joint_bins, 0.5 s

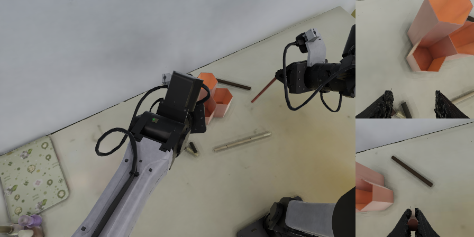R joints -46 83 65 -46 -36 -26, 305 -400 168, 68 15 -72, -10 -95 -29, 6. L joints -49 111 90 -34 1 -25, 329 -152 133, 37 -45 -81, -48 -84 25, 40. Camera 104 -2 700, 37 -19 -91, -46 -89 0

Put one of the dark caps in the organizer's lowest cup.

128 128 128 128 128 128 0 130 168 195 44 128 80 75
